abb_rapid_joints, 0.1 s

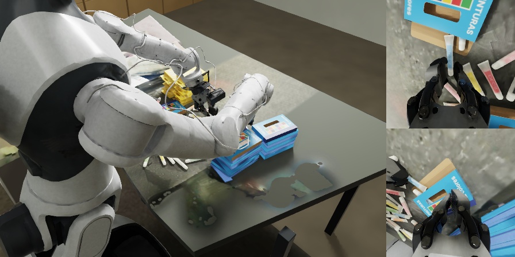R joints -31 -87 53 -40 -50 -8 68, 564 -64 28, 18 34 -92, 45 -86 -23, 0. L joints 15 -78 12 -37 65 -43 7, 540 61 14, 13 -51 -85, -96 14 -23, 11. Camera -187 -634 844, 50 55 -67, 74 -67 0
T_ROB_R: MoveAbsJ [-31.1,-86.7,53.3,-39.6,-49.7,-8.1,67.8], vmax, fine, tool0;
T_ROB_R: g_MoveTo 0.0;
T_ROB_L: MoveAbsJ [15.0,-78.0,12.1,-37.1,65.1,-43.3,6.9], vmax, fine, tool0;
T_ROB_L: g_MoveTo 11.4;

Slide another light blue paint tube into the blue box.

T_ROB_R: MoveAbsJ [-31.1,-86.6,53.3,-39.7,-49.7,-8.0,67.8], vmax, fine, tool0;
T_ROB_L: MoveAbsJ [14.8,-77.8,12.3,-37.1,65.3,-43.5,7.0], vmax, fine, tool0;
T_ROB_L: g_MoveTo 12.0;
